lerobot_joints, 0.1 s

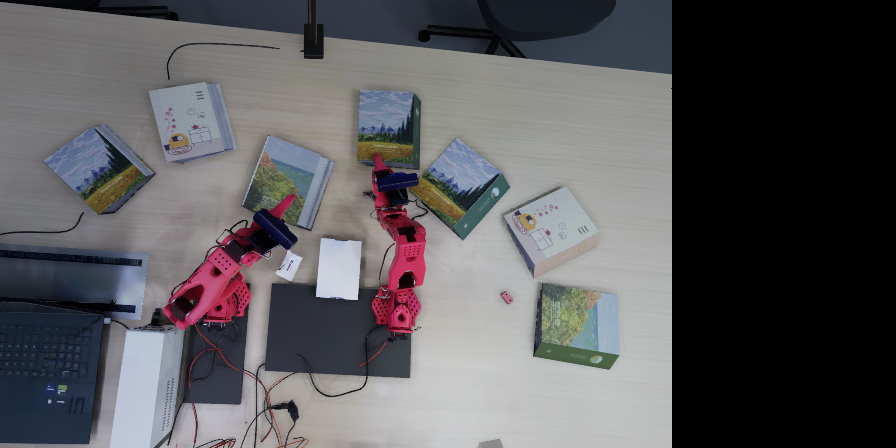R joints -12 35 31 -51 5, 322 -128 50, 95 18 -26, -24 -10 -96, 4. L joints 39 -58 55 51 9, 150 69 114, 52 -40 -75, -65 39 -66, 69. Camera -3 -5 945, 17 -4 -98, 6 -100 5
{"right_j1.pos": -11.9, "right_j2.pos": 34.7, "right_j3.pos": 31.3, "right_j4.pos": -51.2, "right_j5.pos": 4.6, "right_grip.pos": 4, "left_j1.pos": 39.4, "left_j2.pos": -57.6, "left_j3.pos": 54.8, "left_j4.pos": 51.0, "left_j5.pos": 9.0, "left_grip.pos": 60}

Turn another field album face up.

{"right_j1.pos": -12.4, "right_j2.pos": 33.0, "right_j3.pos": 32.8, "right_j4.pos": -52.8, "right_j5.pos": 10.5, "right_grip.pos": 0, "left_j1.pos": 39.4, "left_j2.pos": -57.6, "left_j3.pos": 54.8, "left_j4.pos": 51.0, "left_j5.pos": 9.0, "left_grip.pos": 60}
